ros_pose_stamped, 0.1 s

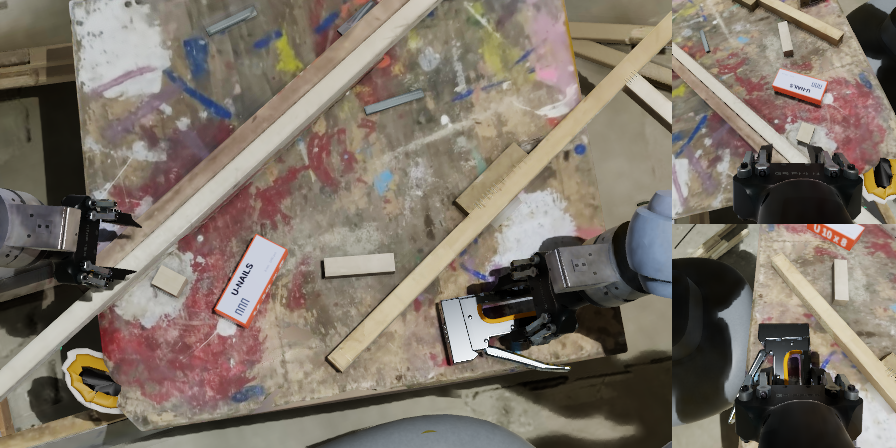R 237 -224 19, 8 42 -90, 99 -17 1, 53. L 442 155 88, -2 -42 -91, -89 42 -17, 49. Camera 115 28 1211, 24 -9 -97, -34 -94 0
right_pose: {position: {x: 0.2373, y: -0.2241, z: 0.0190}, orientation: {x: -0.745, y: -0.631, z: -0.169, w: 0.138}}
right_gripper: {position: 0.0526}
left_pose: {position: {x: 0.4417, y: 0.1546, z: 0.0883}, orientation: {x: 0.508, y: -0.834, z: 0.177, w: 0.122}}
left_gripper: {position: 0.0493}

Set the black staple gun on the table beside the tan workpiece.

right_pose: {position: {x: 0.2365, y: -0.2230, z: 0.0171}, orientation: {x: -0.745, y: -0.630, z: -0.169, w: 0.139}}
right_gripper: {position: 0.0112}
left_pose: {position: {x: 0.4349, y: 0.1502, z: 0.0829}, orientation: {x: 0.459, y: -0.871, z: 0.128, w: 0.121}}
left_gripper: {position: 0.0487}
